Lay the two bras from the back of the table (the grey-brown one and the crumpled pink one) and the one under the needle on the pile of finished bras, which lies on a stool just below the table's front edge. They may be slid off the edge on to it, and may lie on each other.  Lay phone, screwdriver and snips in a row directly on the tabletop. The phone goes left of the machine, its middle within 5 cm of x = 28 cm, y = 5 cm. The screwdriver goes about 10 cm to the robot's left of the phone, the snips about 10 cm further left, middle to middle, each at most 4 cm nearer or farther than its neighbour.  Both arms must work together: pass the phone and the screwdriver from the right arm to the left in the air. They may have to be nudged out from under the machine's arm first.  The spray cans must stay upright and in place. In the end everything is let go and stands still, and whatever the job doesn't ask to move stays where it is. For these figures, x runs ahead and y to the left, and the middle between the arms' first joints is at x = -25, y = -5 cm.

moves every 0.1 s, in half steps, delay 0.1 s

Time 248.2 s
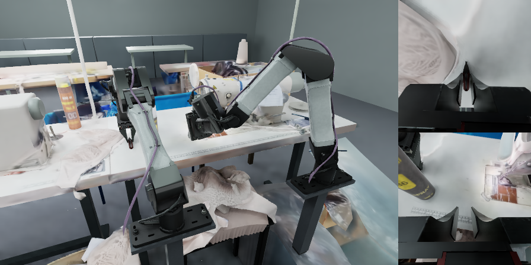C527 R489599446454537581587498550030 L420616463493597521594499533018

L502510496
L502510496
L502510496
L502510496
L502510496
R500500504501496502500 L500500500502500499490
R501500506501492502500 L499488503504498500490
R503498517504480502505 L499468510508496502490
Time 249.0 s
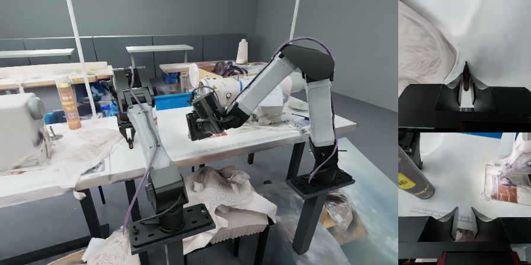C527 R490600446454538580586498551030 L420616464493597521594500533017

R501488528505470508505 L496448517515496505490
R498480534507468512500 L508428535523492507490
R490474532508468514500 L521410553531488511490
R476468518510474515500 L542402568536482513490
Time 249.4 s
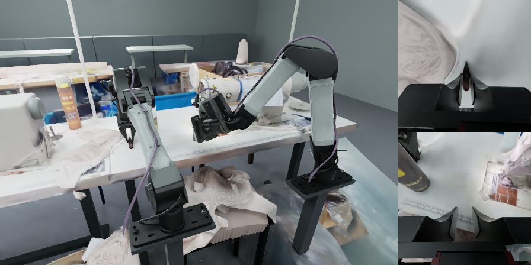C527 R494603449447540574580496559035 L420616464492597522594500534017

R473470510508482514500 L561394575537480514490
R475470506507488512500 L564386576540476515490
R482474509507494512500 L565388566535474514490
R486476511506496510500 L562394553528470511490
